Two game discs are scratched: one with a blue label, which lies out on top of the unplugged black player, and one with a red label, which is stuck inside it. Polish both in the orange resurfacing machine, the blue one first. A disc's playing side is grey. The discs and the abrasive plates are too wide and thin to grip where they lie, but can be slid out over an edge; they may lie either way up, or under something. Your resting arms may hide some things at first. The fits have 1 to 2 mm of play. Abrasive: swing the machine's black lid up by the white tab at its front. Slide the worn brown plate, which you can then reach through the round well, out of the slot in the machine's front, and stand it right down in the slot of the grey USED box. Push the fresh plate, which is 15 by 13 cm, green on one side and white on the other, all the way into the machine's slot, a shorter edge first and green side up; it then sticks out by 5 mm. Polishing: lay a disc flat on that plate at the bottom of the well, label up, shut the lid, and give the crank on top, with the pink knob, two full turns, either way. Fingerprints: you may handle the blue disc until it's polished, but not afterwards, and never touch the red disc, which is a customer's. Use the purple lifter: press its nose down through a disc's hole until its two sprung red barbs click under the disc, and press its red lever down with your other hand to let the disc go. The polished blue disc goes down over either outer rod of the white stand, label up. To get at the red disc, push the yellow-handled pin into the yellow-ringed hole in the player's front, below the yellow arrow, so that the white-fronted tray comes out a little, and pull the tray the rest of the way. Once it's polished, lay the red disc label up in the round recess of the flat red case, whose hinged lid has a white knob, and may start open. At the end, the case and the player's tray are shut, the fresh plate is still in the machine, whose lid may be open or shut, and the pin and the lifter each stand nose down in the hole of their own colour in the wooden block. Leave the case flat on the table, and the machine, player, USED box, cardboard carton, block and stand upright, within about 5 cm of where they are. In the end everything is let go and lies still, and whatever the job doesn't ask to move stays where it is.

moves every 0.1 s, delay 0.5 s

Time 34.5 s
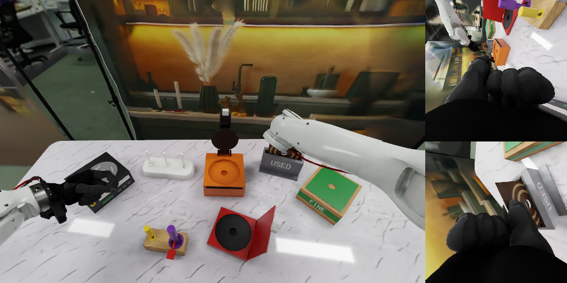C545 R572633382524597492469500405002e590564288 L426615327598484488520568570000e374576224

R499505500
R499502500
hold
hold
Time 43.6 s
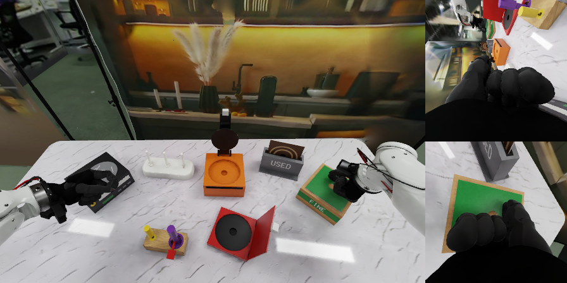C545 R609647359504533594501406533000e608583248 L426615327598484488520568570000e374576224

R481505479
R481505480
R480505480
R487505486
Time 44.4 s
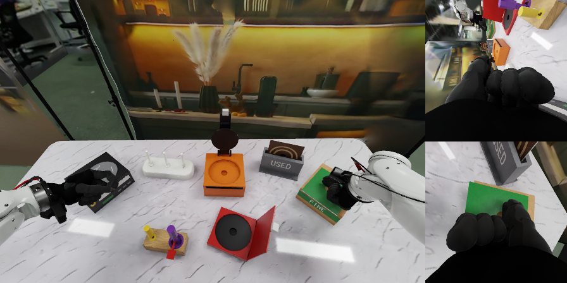C545 R599647351505532595501405532000e611580242 L426615327598484488520568570000e374576224

R478492477506508498507
R472504470506510498508
R473509469507512497506
R478509477504507499500
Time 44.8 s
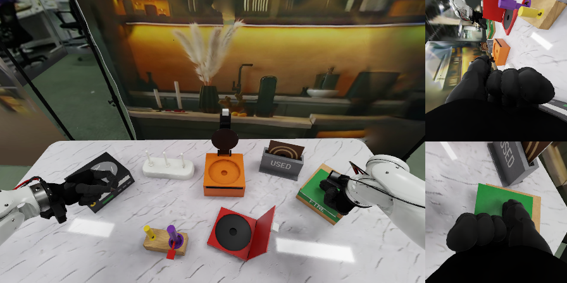C545 R595644347505533594502406533000e612578238 L426615327598484488520568570000e374576224

R477511477504507500509
R478509476507512498508
R476511477504508500500
R479511481504507500508e492512496
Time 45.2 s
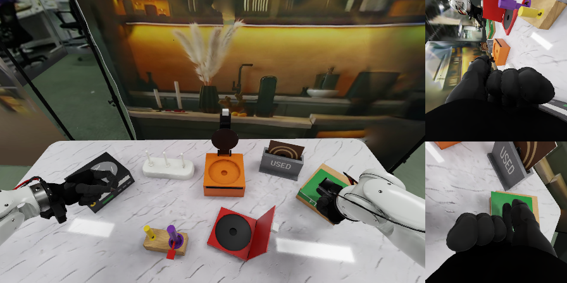C545 R588642338522521595501402521009e613577232 L426615327598484488520568570000e374576224

R485510483505509498508e490514497
R482511483504507500505
R488507490503504501500
R496509496502504500500
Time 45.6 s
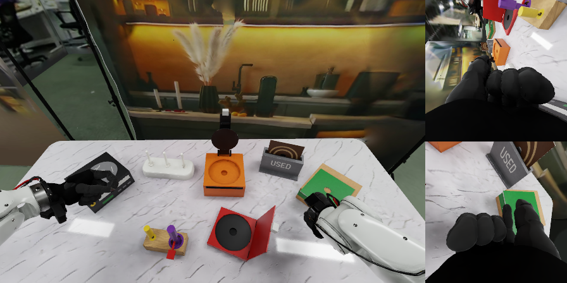C545 R580645330535513593502401513016e610583228 L426615327598484488520568570000e374576224

R502510500502504499500
R502511500501504500500
R502508501502503500500
R502508501502503499500
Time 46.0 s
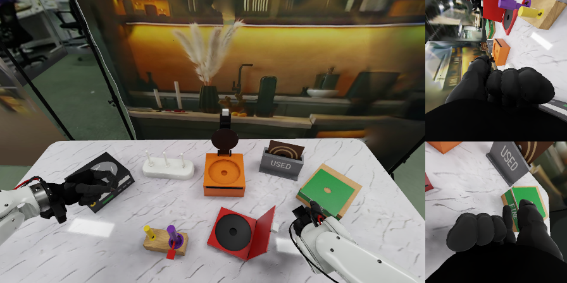C545 R576647325545505589501400505024e606589226 L426615327598484488520568570000e374576224

R502508501502503499500
R501508501502503500500
R501506501e499502504
R500503500e501500504
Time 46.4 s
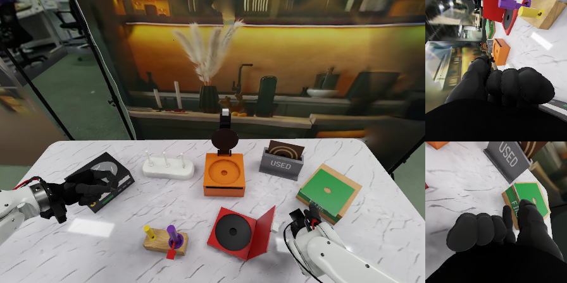C545 R577651325550502587500400502024e603592226 L426615327598484488520568570000e374576224

hold
hold
hold
R505478506498497500500
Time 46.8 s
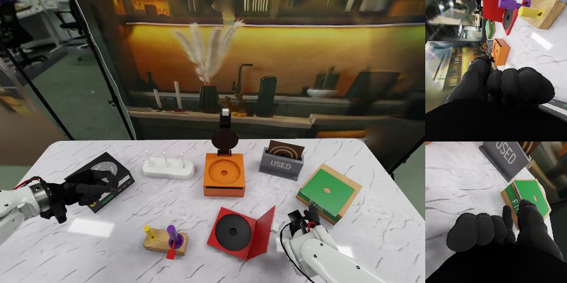C545 R577654326553500584500400500024e601594226 L426615327598484488520568570000e374576224

R510456511496495501500
R517455522497492501495
R521470526495489502495
R518483519497493500500
R521489521497493500492
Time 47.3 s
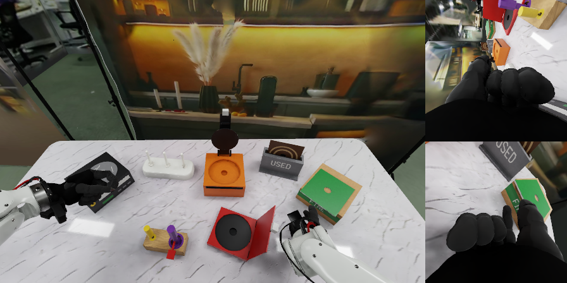C545 R578652325552503585500400503024e603591227 L426615327598484488520568570000e374576224

R521499524492488503492e512478513
R526495524495491500500e510481513
R526494524495492500496
R522498524493490502495
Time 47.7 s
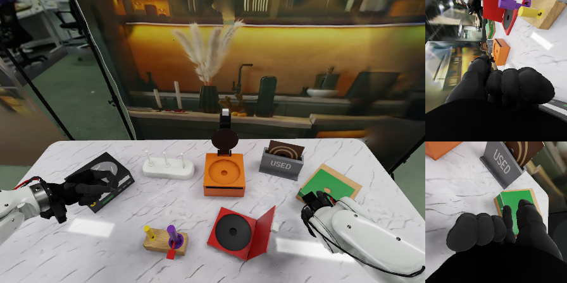C545 R585639334541509591502400509022e611581231 L426615327598484488520568570000e374576224

R525495524495492501500
R519499519496494501496
R514504515497495501500
R510505512497496502500
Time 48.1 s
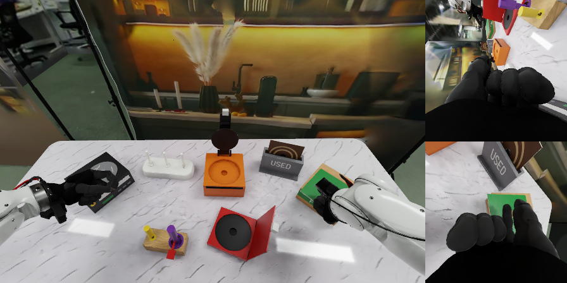C545 R591640342525522594503402522009e614575235 L426615327598484488520568570000e374576224

R508504509498496501500
R506503507499497501500
R505504505498498501500
R505503506498498501500
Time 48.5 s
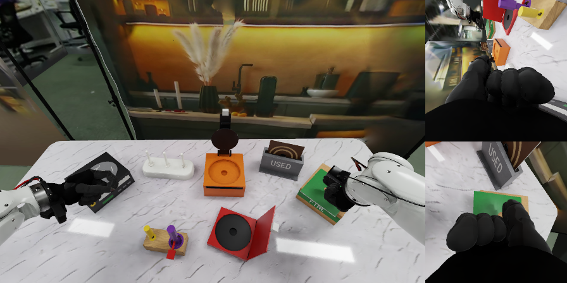C545 R599640350514528595502404528000e614575240 L426615327598484488520568570000e374576224

R504503506498498500500
R504503506498498500500
R503502504
R502501502
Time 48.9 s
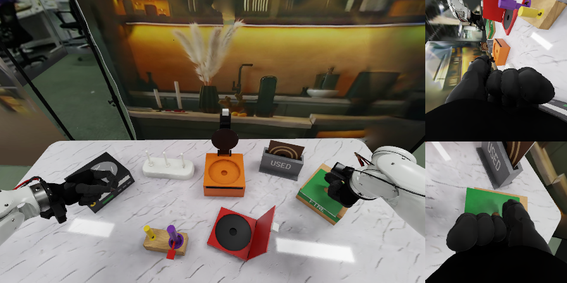C545 R601641353509531595502405531000e613576243 L426615327598484488520568570000e374576224

hold
hold
hold
hold
